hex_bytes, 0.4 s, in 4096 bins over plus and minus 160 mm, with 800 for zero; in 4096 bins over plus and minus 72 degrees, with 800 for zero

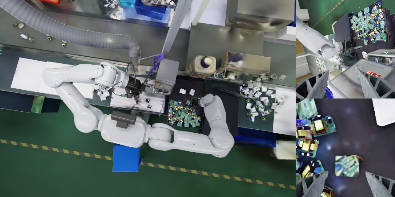R 374 1039 67, -23 97 6, 53 8 84, 49. L 14 658 114, 81 55 -20, -50 83 26, 40. Camera 1142, 0 100 10, 100 0 0

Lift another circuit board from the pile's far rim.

8018048307FF7FF7FE668800800800800800800855
